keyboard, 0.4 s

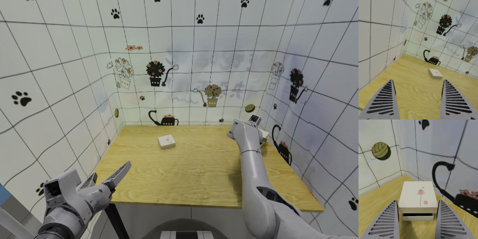R 449 528 678, 62 55 57, 68 -1 -73, 98. L -238 412 340, -1 34 94, 94 -31 13, 118. Base. Camera 596, 0 52 86, 100 1 0

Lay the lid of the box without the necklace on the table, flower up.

R> a2 r1 w1 x3
